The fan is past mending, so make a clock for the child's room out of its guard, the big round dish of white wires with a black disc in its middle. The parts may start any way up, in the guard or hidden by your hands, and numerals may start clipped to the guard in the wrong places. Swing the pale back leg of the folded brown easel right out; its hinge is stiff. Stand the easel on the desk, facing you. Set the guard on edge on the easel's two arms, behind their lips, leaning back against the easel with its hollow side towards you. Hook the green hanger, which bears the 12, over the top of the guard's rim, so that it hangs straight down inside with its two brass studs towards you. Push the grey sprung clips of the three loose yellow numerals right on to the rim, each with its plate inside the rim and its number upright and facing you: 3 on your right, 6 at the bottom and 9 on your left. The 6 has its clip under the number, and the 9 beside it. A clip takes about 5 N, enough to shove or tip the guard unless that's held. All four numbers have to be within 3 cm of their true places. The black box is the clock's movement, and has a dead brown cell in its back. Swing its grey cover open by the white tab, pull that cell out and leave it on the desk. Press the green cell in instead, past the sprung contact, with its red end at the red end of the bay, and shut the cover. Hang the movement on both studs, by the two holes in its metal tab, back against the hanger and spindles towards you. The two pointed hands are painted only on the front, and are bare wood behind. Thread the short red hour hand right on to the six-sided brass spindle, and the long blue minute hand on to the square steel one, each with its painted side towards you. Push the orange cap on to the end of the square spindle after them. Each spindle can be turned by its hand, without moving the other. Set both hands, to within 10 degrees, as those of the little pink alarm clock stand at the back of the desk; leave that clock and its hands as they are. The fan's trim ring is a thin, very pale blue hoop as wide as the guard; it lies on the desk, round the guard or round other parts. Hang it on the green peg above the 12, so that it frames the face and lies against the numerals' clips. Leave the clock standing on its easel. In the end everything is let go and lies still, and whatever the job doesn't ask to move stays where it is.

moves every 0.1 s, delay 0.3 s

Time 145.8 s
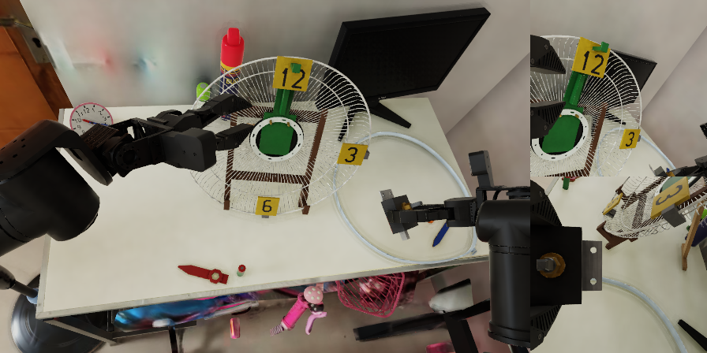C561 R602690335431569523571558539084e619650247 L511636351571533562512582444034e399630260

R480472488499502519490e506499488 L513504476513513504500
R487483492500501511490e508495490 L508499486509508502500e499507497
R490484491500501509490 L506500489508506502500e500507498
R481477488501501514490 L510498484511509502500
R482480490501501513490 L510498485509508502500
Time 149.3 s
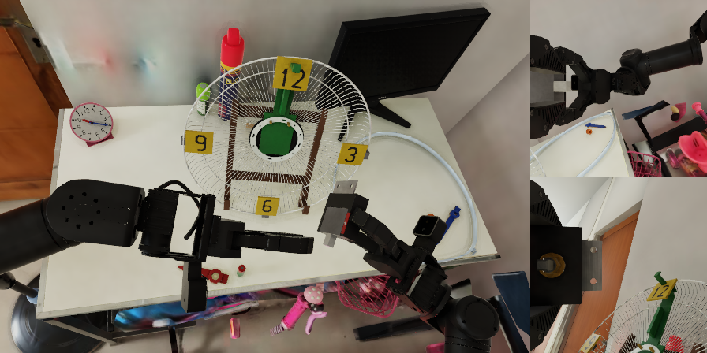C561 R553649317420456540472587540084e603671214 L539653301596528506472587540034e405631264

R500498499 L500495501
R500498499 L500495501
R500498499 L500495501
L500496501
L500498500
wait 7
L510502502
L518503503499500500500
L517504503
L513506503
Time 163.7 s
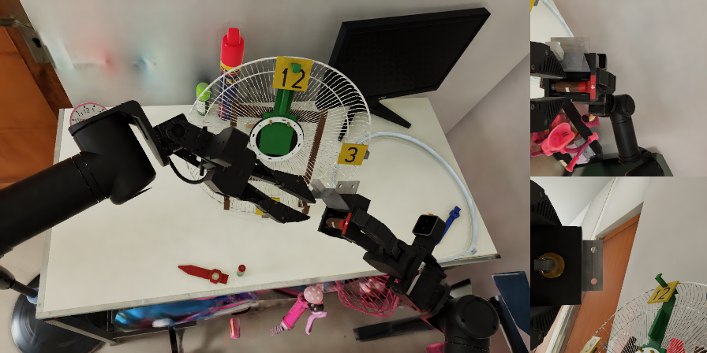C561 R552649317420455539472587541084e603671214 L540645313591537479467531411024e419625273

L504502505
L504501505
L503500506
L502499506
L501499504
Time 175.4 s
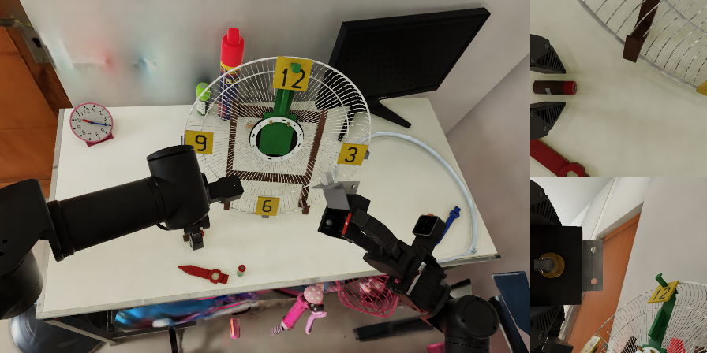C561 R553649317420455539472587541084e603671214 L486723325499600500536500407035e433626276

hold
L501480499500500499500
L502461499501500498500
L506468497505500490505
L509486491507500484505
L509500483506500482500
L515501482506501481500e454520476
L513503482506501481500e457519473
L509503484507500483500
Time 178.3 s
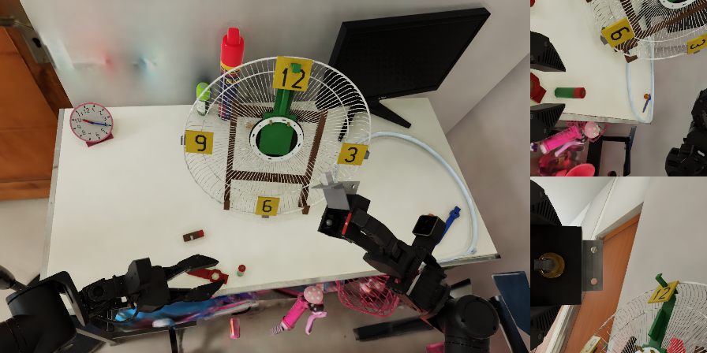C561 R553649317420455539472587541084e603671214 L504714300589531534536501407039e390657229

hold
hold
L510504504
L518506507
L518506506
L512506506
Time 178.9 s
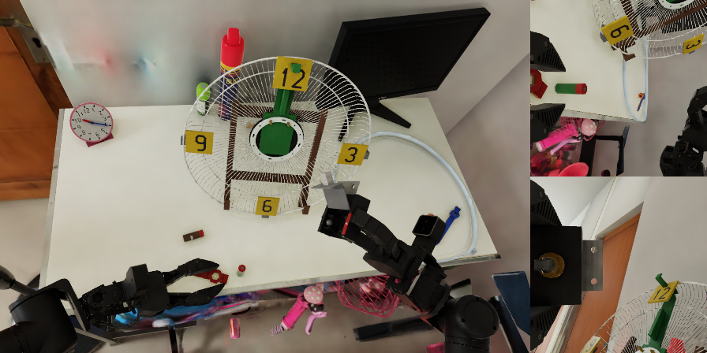C561 R553649317420455539472587541084e603671214 L505715300589529535537500407039e392660229

L510506506
L510505505
L507504504
L506503503
L506503503
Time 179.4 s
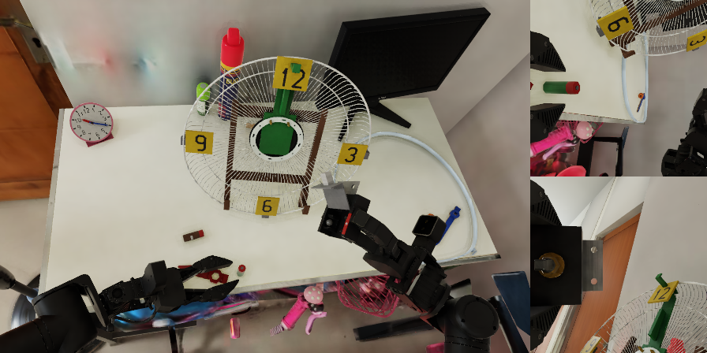C561 R553649317420455539472587541084e603671214 L513718303589529535537500407039e397663232

L506503503
L506503504
L504503503
L501501501500500501461
L499501501500500501461
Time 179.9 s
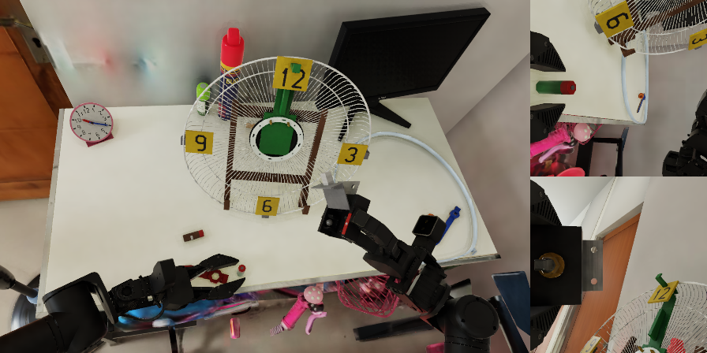C561 R553649317420455539472587541084e603671214 L516719304589529535537500407039e400665234

L500500500500500500471
L500501500500500500484
L500501500500500500484
L500501499500500500484
hold
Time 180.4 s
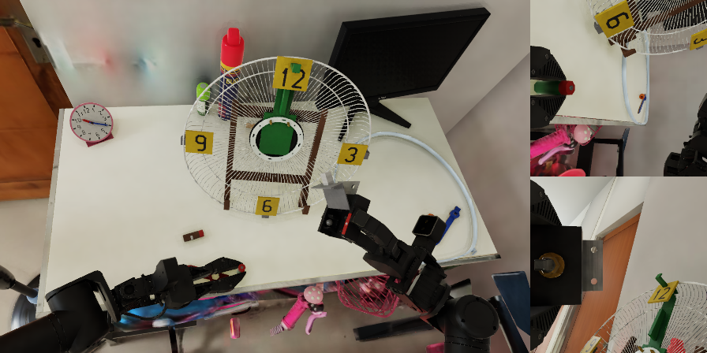C561 R553649317420455539472587541084e603671214 L517719304589529535537500407017e400663235

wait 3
L501482499
L502462499500501501490
L508446504504506503490
L512442507506510505490
L515440510508512506490
L517442512509514508490e504479528
L519442512509515509490e510479532
L519440513509515508490
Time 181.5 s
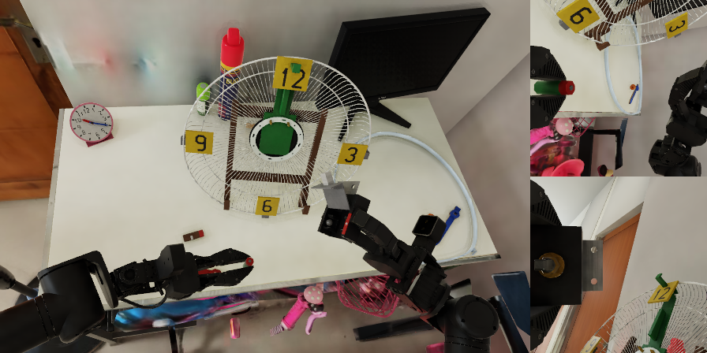C561 R553649317420455539472587541084e603671214 L521698305590535526525507403017e396655242

L518442513509514508490
L517443513509514509490
L517444513509514509490
L517443514509514509490
L518446514509514509490
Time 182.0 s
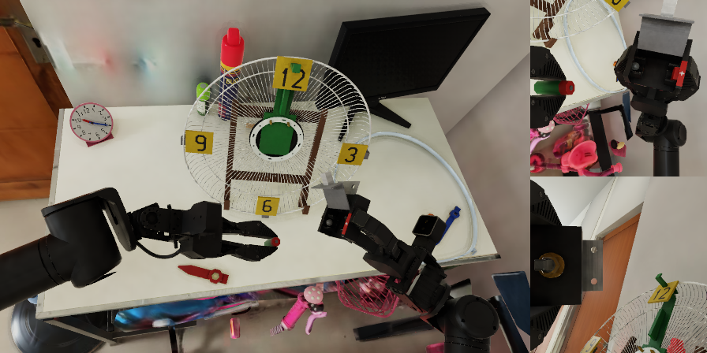C561 R553649317420455539472587541084e603671214 L530671309588547506495522402017e403641258

L520446514509514509490e539464528
L518469509505507506490e530481517
L515488504
L509502500
L508502499
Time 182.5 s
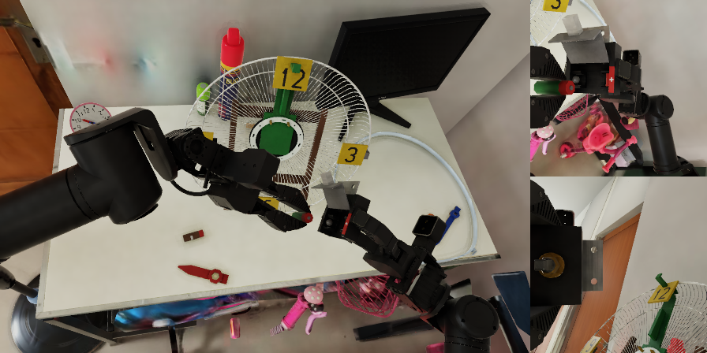C561 R553649317420455539472587541084e603671214 L540647313580560493469532410017e417625272

L507503499500501500490
L507503499
L507503499
L506502499
L503502500
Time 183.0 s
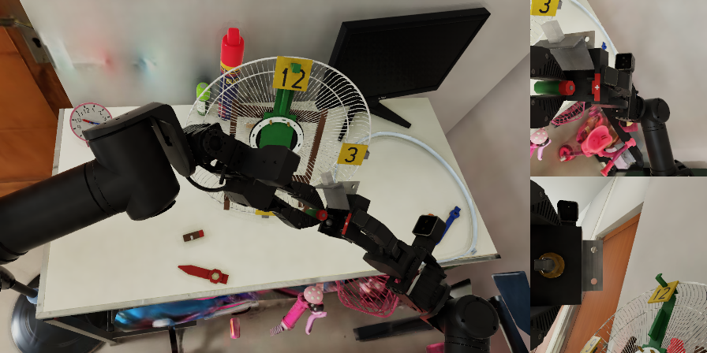C561 R553649317420455539472587541084e603671214 L544648312580560493469531410017e422624274

L501501500
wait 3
L509504498
L516507497
L513506496
L508504499
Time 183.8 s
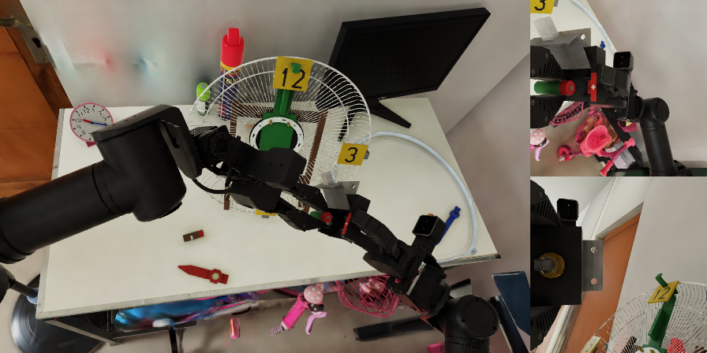C561 R553649317420455539472587541084e603671214 L547649312580560494469532410017e424625275

L508504500
L510505498
L508505498
L507504499
L506504499
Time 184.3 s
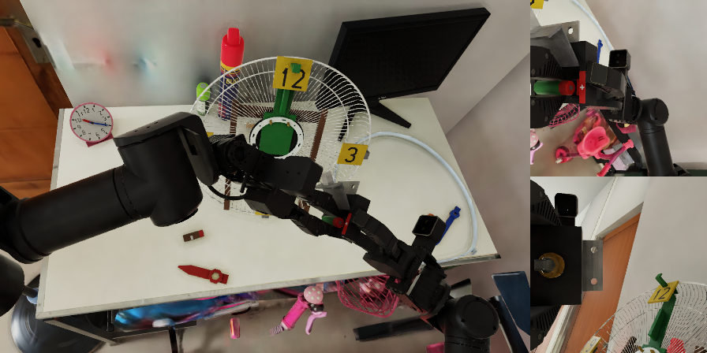C561 R553649317420455539472587540084e603671214 L553652311580560493469532410017e428626275

L507504498e504495502
L507504498e504495502
R499498499 L505503497
R498498498 L504502496
R497498498 L503502496
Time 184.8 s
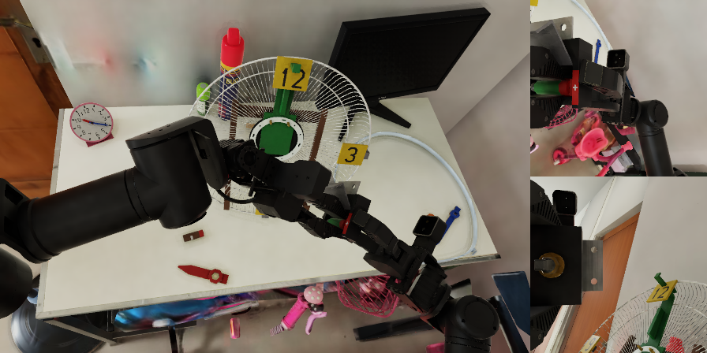C561 R553649317420456540472587540084e603671214 L556653311580560494469532410017e430625276

R497498498 L503502496
R497498498 L502502496
R496498498 L502502496
R496497498 L502502496
R497497498 L502502496
R497498498 L502501496
R496497498 L502501496
R496497498 L502501496
R497497498 L502501496
R497497498 L502501496
R497497498 L502501496
R497497498 L502502496
R497497498 L502501496
R497497498 L501501496500501501514
R497497498 L501501496500501501507
R497498498 L492494497500501500505
R496499497 L484487499
L477484503499502496500
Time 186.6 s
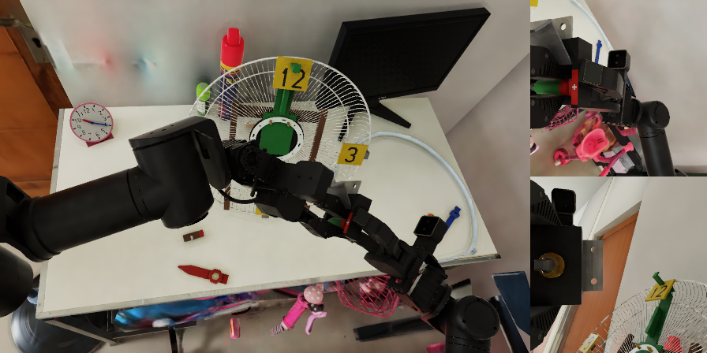C561 R554649318420456541472587541084e603671214 L556653311579560494469532410022e429625276

R502500501 L478486506498503492500
R502500501 L481493507496503491500
R502500501 L489497504497501495500
R501501501 L491497504498501496500
R501501501 L491494502499502495500
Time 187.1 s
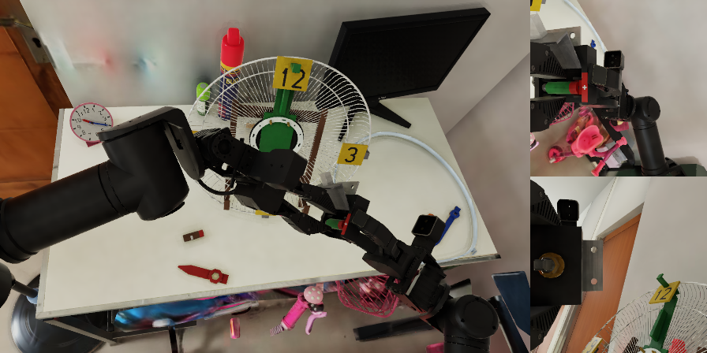C561 R552649317419455539471587540084e603671214 L547648312584553488467532411023e423626274

R501501501 L489497505498501495500
R501501501 L492497503498501496500
R501501501 L493497503498501496500
R501501501 L493496503499502496500
L492497503499501496500
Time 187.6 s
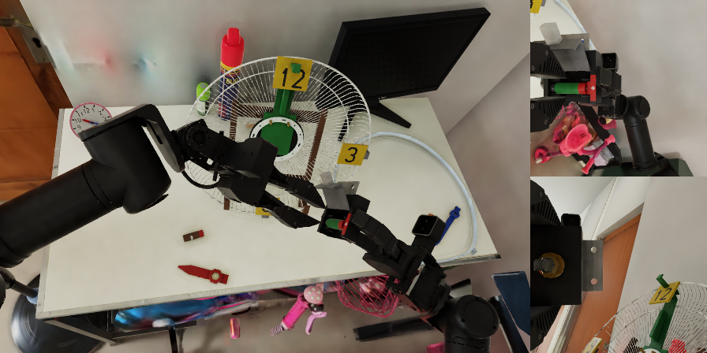C561 R552648317419455539471587540084e603671214 L542647313587547485468531411023e421630272

L493497503498501497500
L495498502
L499498502
hold
hold
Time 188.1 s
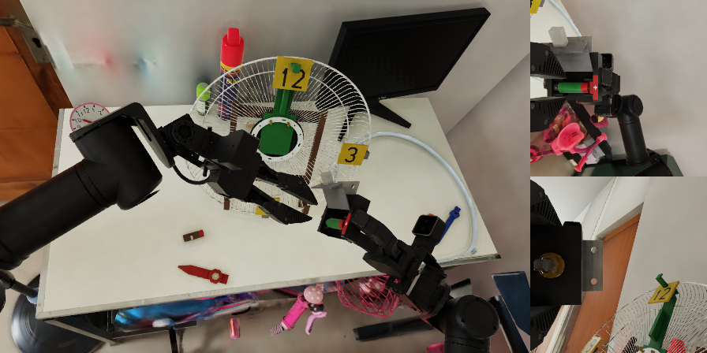C561 R552649317420455539471587541084e603671214 L539646314589542482467531411023e420632272

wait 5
L503495513500500498537
L507490527499500496537
L505493524499500497528
L508495522500499498511
L513495523500500498500
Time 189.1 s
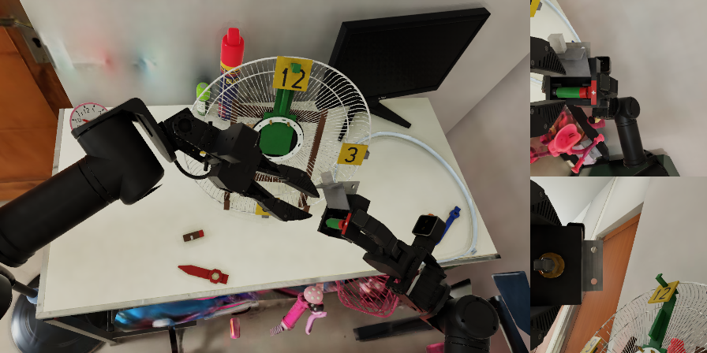C561 R552649317420455539472587541084e603671214 L541643318590539480467531411049e425632273

L521501513
L524508504
L506507492
L486505484
L476504483
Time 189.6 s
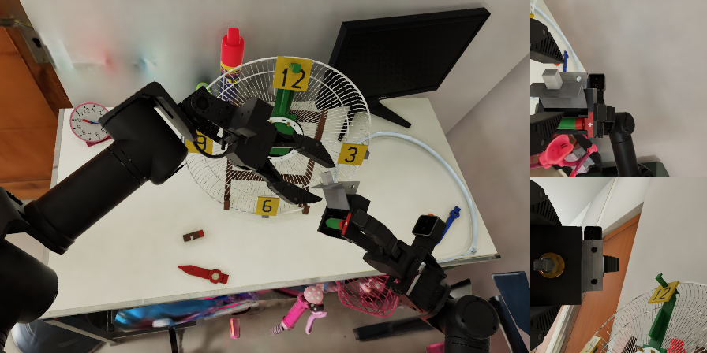C561 R552649317420455539472587540084e603671214 L549643325591536480468532411059e434631275

L480504478
L484506475
L486508473
L494511472
L500513472
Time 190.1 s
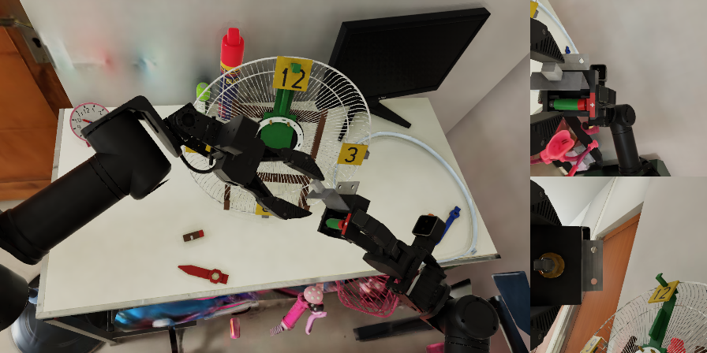C561 R552649317420455539472587540084e603671214 L541644317591536481469532411060e424634272

L505515471
L507516472
L512517475
L515517477
L516514483
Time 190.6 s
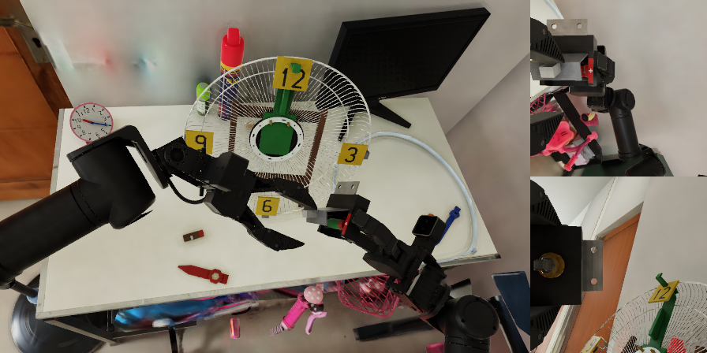C561 R552649317420456539472587540084e603671214 L540650304591536481468532411060e416638268

L515511487
L513509492
L512508493
L507506496
L503504497
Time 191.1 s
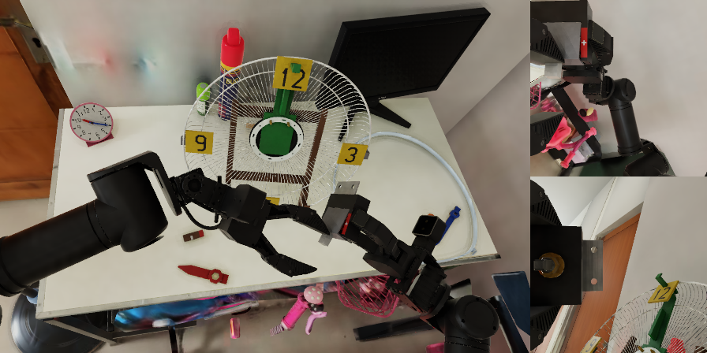C561 R552649317420455539472587540084e603671214 L548655297591536480468532411060e417641267

L492500499
L484497500
L481494504
L489494503
L491495502
